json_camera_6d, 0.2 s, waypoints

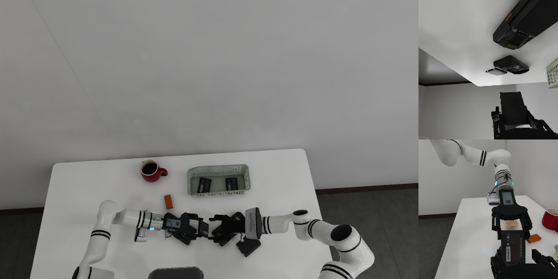R 13 330 1093, -89 18 42, 5 -87 48, 61. L -39 322 1082, 93 22 30, 5 -88 48, 52. Camera 1275, 0 -49 -87
{"right": {"position": [0.013, 0.330, 1.093], "rotation": [-0.453, -0.449, -0.770, 0.045, -0.874, 0.483], "gripper": 0.061}, "left": {"position": [-0.039, 0.322, 1.082], "rotation": [-0.367, 0.431, 0.824, 0.050, -0.876, 0.480], "gripper": 0.052}}

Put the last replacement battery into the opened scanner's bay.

{"right": {"position": [0.013, 0.329, 1.093], "rotation": [-0.452, -0.450, -0.770, 0.045, -0.874, 0.484], "gripper": 0.062}, "left": {"position": [-0.038, 0.321, 1.081], "rotation": [-0.358, 0.436, 0.826, 0.043, -0.876, 0.481], "gripper": 0.041}}
